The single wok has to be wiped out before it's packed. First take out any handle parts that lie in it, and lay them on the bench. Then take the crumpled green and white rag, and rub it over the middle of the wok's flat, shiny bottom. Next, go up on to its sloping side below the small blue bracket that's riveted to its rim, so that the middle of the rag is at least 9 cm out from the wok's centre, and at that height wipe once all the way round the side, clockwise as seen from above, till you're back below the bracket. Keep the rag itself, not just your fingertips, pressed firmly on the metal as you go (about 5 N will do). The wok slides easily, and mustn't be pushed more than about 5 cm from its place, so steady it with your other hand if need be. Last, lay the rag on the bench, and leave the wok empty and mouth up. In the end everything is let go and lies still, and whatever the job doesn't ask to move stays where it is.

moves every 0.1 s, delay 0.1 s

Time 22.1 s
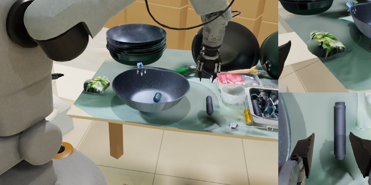C530 R568640515507596526598499480043e525506441 L422628523567525569572499430093e308579415

R473498503
R469501504499502500500
R464502506500502500500
R463502507
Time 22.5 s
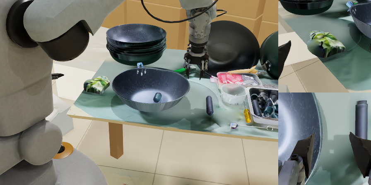C530 R556639517508596525597498477043e520501444 L422628523567525569572499430093e308579415

R462502506499502501500
R464502507
R465502507500501500505e500499499
R465502506500502500505e504501496
